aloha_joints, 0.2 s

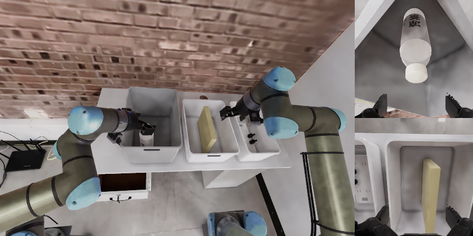R joints 86 -108 85 -83 -90 -2, 406 -365 295, 25 0 -97, 1 100 0, 87. L joints 22 -99 99 -133 -75 -15, 406 16 271, 49 -50 -71, 72 70 0, 87. Camera 0 -4 850, 58 -16 -80, -9 -99 13
[0.391, -1.721, 1.724, -2.329, -1.311, -0.267, 1.00, 1.508, -1.883, 1.491, -1.445, -1.565, -0.043, 0.99]

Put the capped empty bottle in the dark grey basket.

[0.389, -1.726, 1.722, -2.324, -1.309, -0.268, 1.00, 1.508, -1.883, 1.491, -1.445, -1.565, -0.043, 1.00]
